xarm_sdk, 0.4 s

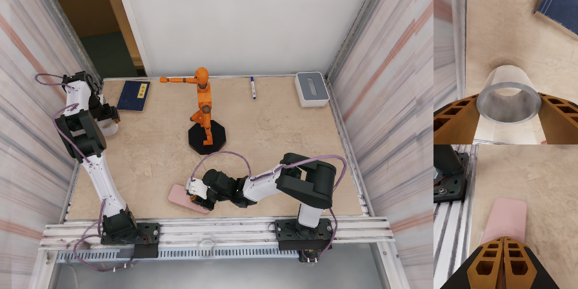R 122 86 37, 12 75 -65, 99 -16 0, 0. L 439 462 65, -1 -1 -100, 32 -95 0, 76. Camera -171 4 939, 50 -1 -87, -2 -100 0
right.set_servo_cartesian([121.5, 85.9, 37.5, 180.0, -49.8, 80.9])
right.set_gripper_position(0)
left.set_servo_cartesian([439.4, 461.5, 64.7, 179.8, 0.5, 18.9])
left.set_gripper_position(695)

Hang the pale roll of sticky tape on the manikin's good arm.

right.set_servo_cartesian([129.1, 78.4, 92.0, 180.2, -53.5, 76.1])
right.set_gripper_position(1)
left.set_servo_cartesian([449.6, 438.3, 114.0, 172.0, -11.0, 11.0])
left.set_gripper_position(631)
